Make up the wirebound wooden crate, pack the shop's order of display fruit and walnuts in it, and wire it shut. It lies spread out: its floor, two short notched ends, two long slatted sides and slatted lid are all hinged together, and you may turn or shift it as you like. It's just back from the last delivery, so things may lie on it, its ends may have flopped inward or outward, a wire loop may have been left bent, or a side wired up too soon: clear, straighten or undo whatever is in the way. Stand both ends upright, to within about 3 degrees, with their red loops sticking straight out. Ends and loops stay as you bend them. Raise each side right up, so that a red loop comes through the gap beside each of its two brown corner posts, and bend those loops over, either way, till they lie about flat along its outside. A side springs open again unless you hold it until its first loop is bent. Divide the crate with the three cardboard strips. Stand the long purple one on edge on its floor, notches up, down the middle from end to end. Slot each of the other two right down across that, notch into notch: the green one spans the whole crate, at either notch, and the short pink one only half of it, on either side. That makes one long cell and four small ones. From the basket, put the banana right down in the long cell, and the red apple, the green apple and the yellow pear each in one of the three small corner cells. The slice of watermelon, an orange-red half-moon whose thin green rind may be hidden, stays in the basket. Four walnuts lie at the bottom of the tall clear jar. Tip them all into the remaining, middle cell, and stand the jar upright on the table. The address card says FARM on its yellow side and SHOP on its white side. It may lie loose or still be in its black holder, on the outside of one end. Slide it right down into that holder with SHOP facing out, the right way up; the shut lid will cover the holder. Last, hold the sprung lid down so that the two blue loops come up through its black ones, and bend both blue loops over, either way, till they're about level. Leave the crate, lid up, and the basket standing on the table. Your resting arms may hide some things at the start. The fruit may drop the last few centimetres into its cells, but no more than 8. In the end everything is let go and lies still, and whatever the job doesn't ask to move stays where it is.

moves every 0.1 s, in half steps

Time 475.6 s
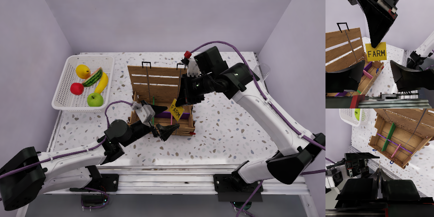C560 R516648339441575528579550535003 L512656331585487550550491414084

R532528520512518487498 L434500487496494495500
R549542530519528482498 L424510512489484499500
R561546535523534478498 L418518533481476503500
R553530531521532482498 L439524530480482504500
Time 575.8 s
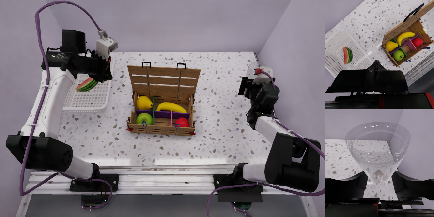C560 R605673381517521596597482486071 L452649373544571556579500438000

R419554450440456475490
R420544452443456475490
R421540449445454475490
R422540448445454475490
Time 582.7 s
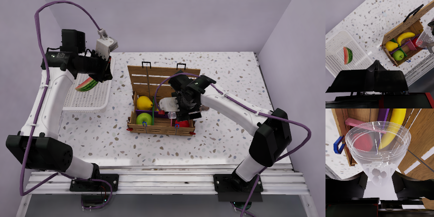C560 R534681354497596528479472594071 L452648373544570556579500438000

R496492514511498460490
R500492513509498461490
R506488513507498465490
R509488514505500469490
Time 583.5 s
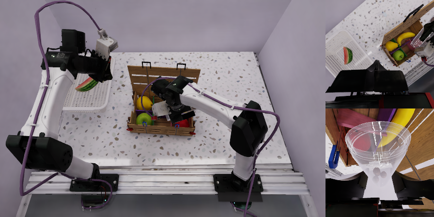C560 R531681356521593532468476592071 L452648373544570556579500438000

R504488507503496476490
R504488507505496475490
R504484507505494475490
R502480512506494476490
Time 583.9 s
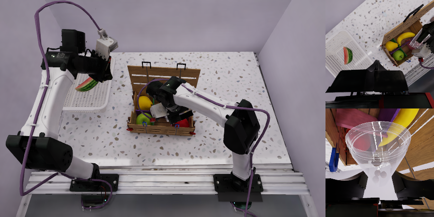C560 R530681356528590533464478591071 L452648373544570556579500438000

R502478512508494475490
R503476510508492475490
R501474510509492474490
R501474510509490474490
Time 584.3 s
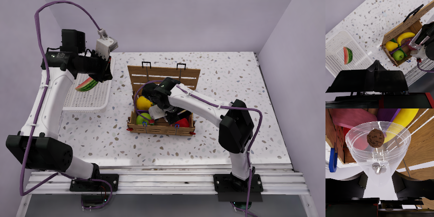C560 R529679357533587536459479589071 L452648373544570556579500438000

R502474512511490475490
R502472512512488477490
R500470513513486476490
R496470514516484476490
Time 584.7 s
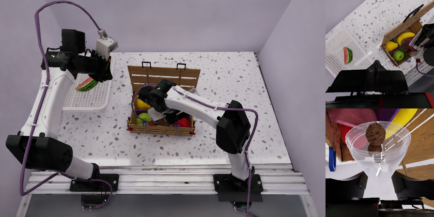C560 R528677357537583542454477586071 L452648373544570556579500438000

R493470516516482476490
R493470516516482476490
R491472518518480477490
R491472518518480477490
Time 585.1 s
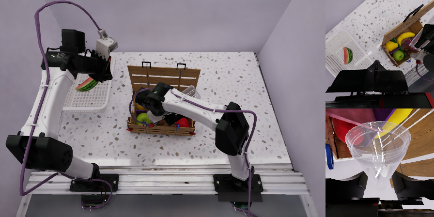C560 R526674358539577550447475581071 L452648373544570556579500438000

R490474516520478478490
R490474516520478478490
R492472515522478479490
R490464516521478482490
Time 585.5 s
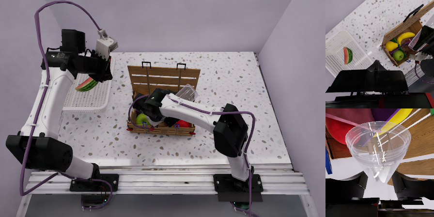C560 R523674358541571558437475574071 L452648373544570556579500438000

R492460515521480485490
R493456514521482488490
R496454511519486492490
R501456510516490494490
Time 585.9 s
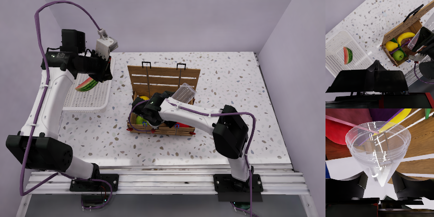C560 R522674359540566564431475568071 L452648373544570556579500438000

R502458509513494497490
R505462509510496497490
R505466506509496495490
R505466506509496495490
R505466506510496497490
R505466506510496497490
R505466506507496496490
R507466505507496496490
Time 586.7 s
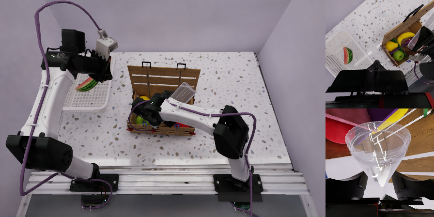C560 R521673359539565566431474567071 L452648373544570556579500438000

R507466505507496496490
R507468505507496496490
R507468505509496498490
R507468505509496498490
R507468505509496498490
R507466505507496496490
R507466505507496496490
R508462504506498498490
R510458502504500499490
R514450501501506502490
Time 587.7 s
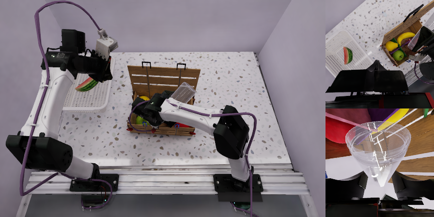C560 R522673359539565565430475567071 L452648373544570556579500438000

R518440500497510505490
R526432497492516509490
R532436491485520510490
R558444488482522507490
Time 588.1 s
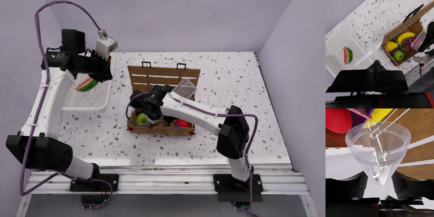C560 R521663359537569563435471571071 L452648373544570556579500438000

R578450487480522504490
R598464486483518499490
R609458484488514502490
R601452483495508504490
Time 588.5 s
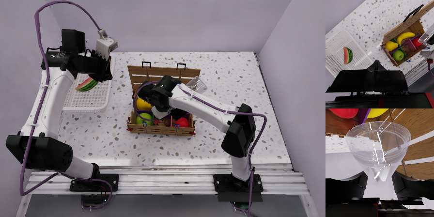C560 R533660358542573553443476578071 L452648373544570556579500438000

R602456485499510508490
R596468490503510513490
R584488494507518520490
R571498498512524527490
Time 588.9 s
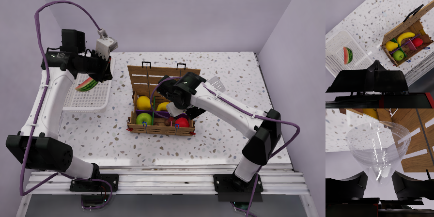C560 R548656355542575550451472583071 L452648373544570556579500438000

R552502503518528534490
R542510504519532539490
R542514504522536542490
R542512506525538545490
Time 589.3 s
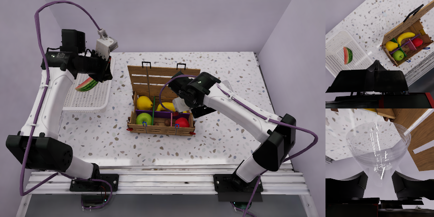C560 R555659355538578550468461586071 L452648373544570556579500438000

R543510508526540546490
R540510511529540546490
R540510513530540548490
R538512515530538548490
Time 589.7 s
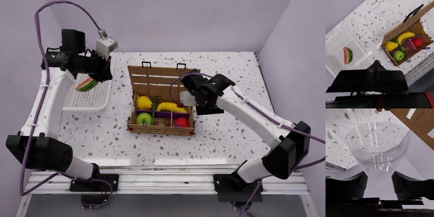C560 R563662355533580551493448585071 L452648373544570556579500438000

R538510517531538547490
R536508522531538547490
R533508524534538547490
R536510527534538547490
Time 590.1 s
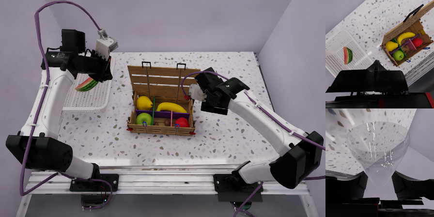C560 R570665355528579554519440578071 L452648373544570556579500438000

R536508530537536547490
R536506533537536547490
R534504537540534547490
R535502541541534546490
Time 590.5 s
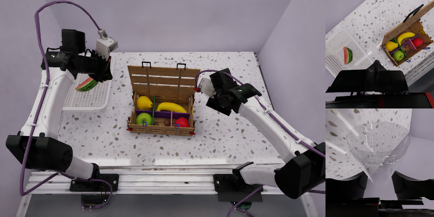C560 R577669357524577558544437565071 L452648373544570556579500438000

R535504544543534545490
R536500548543532545490
R537498553546532545490
R536494556547530544490
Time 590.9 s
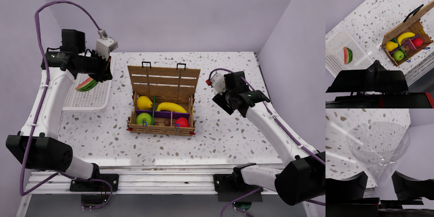C560 R585674360522574564565440547071 L452648373544570556579500438000

R539492559550530544490
R539490562552528543490
R540488566555528543490
R542484569558528540490
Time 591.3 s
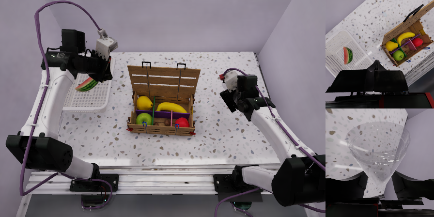C560 R592679364521567571581447526071 L452648373544570556579500438000

R543480573559528539490
R546478576561526538490
R550478581562526537490
R552484584562524537490
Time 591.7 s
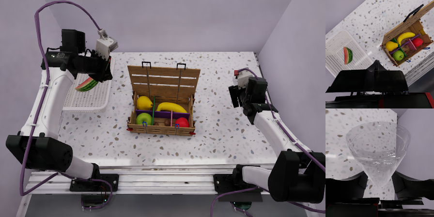C560 R599680369523557578590457505071 L452648373544570556579500438000

R554488586561522535490
R556482589564522532490
R559474594568520531490
R561470595571520529490
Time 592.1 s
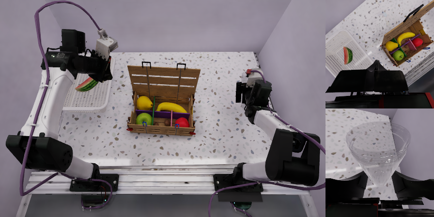C560 R609688378527545585595475483071 L452648373544570556579500438000

R564466598572518526490
R565462599571518522490
R549450579560512515490
R547442584556508510490
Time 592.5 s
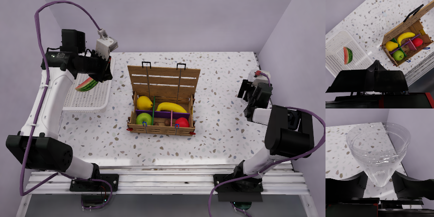C560 R616694387532534589595491470071 L452648373544570556579500438000

R549432595555506506490
R544438583547504503490
R538454573537502500490
R532460560531502497490
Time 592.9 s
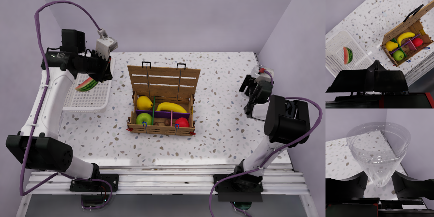C560 R621694396533525591594499466071 L452648373544570556579500438000

R528464555529500497490
R525476542525500495490
R521482524522500495490
R519492516517500496490
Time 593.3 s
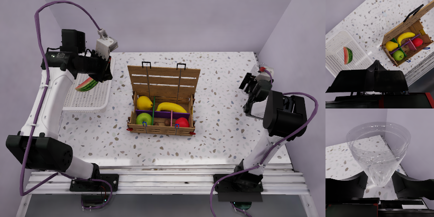C560 R622695401534519592594500466071 L452648373544570556579500438000

R517500514515500496490
R516508510513500497490
R515512508509500498490
R514516504
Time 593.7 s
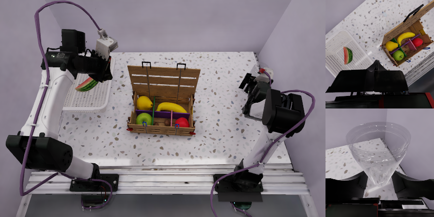C560 R623695402534514593594501466071 L452648373544570556579500438000

R511516501
R513516500
R512516498
R512516498
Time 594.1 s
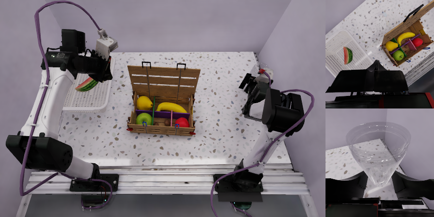C560 R623695403534513593594501466071 L452648373544570556579500438000

R510516497498500501516
R510516497498500501516
R506516485498500501515
R502508475
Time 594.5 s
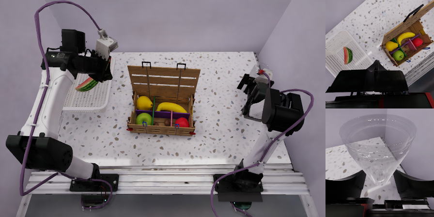C560 R622698402534516593594501465086 L452648373544570556579500438000

R494500453
R492484447506500498500
R495462457512500495500
R500436472520500493500
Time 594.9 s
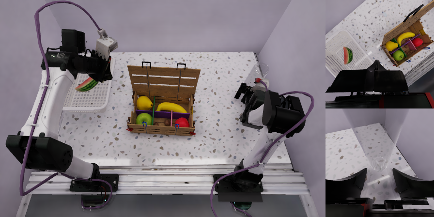C560 R620706392533525591594500465086 L452648373544570556579500438000

R503426482525500492500
R502434480523500493500
R501442483520500493500
R502442487520500493500
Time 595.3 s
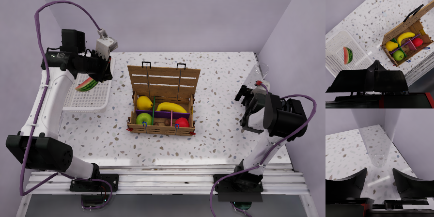C560 R618704387534523591594501465086 L451648373544570556579500438000

R507442496520500493500
R506444498520500493500
R506444498520500493500
R504448492519500495500
